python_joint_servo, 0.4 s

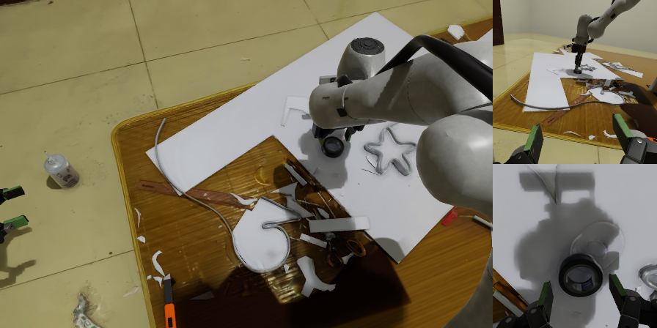R joints -2 27 -4 -118 4 144 -1, 591 -340 50, 0 0 -100, -10 -100 0, 73. L joints -83 -71 111 -105 -15 102 100, 525 420 214, 17 -98 -9, -95 -19 26, 88. Camera 80 67 936, 49 -14 -86, -28 -96 0
right.servo_j([-0.029, 0.466, -0.069, -2.051, 0.062, 2.511, -0.024])
right.gripper.move(0.073)
left.servo_j([-1.448, -1.232, 1.935, -1.828, -0.260, 1.780, 1.741])
left.gripper.move(0.088)

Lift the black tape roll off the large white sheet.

right.servo_j([-0.035, 0.468, -0.066, -2.058, 0.061, 2.521, -0.033])
right.gripper.move(0.087)
left.gripper.move(0.087)
